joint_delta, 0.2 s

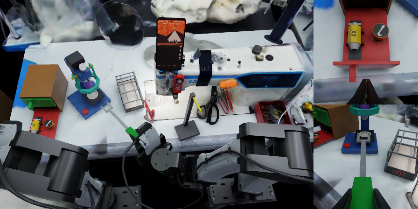R joints 78 90 18 52 37 12, 174 110 111, 75 61 -26, 63 -78 0, 21. L joints 76 88 53 -47 41 77, 172 453 103, 67 -4 -75, -7 -100 0, 0. Camera -105 65 826, 47 -4 -88, -8 -100 0

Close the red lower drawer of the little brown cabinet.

R500500500500500500479 L514506478531540527500
